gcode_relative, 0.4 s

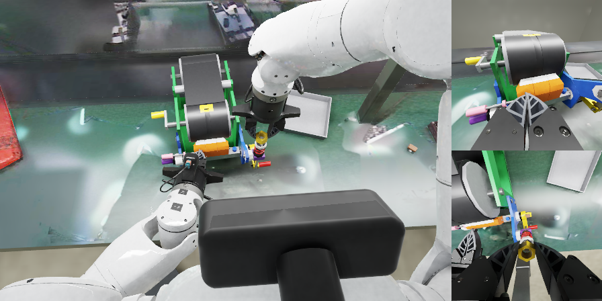R 420 -62 229, -2 2 -100, -7 -100 -2, 27. L 431 95 135, 89 -16 -42, -17 -98 -1, 0. Camera 11 48 872, 50 -3 -87, -5 -100 0

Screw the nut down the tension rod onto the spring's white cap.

T1 G91 G1 X0.6 Y0.3 Z-8.7 A0.1 B-0.1 C0.0 S0.0
T2 G91 G1 X0.1 Y-0.4 Z0.1
